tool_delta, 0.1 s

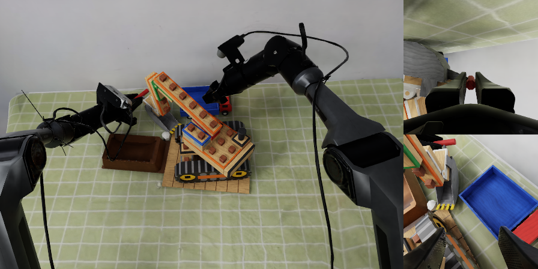R 1 579 495, -63 75 21, 57 26 78, 54. L -223 652 545, 62 36 70, -74 -4 67, 11. Camera 711, -4 84 54, 100 5 0

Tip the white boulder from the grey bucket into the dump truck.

R500500500500500500501 L495501499499498502495
